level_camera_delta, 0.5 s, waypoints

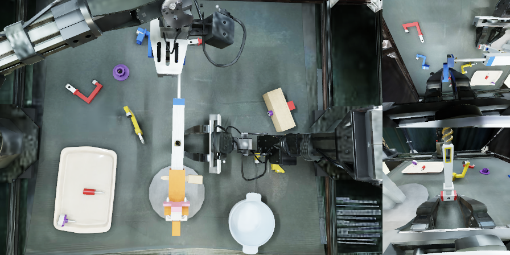R 6 671 2, -97 26 1, 2 1 100, 39. L -27 524 194, 0 100 -3, -1 -3 -100, 13. Camera 699, 5 100 7, 100 -5 0

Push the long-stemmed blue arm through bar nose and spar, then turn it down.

R500500500500500500461 L500500483500500500487
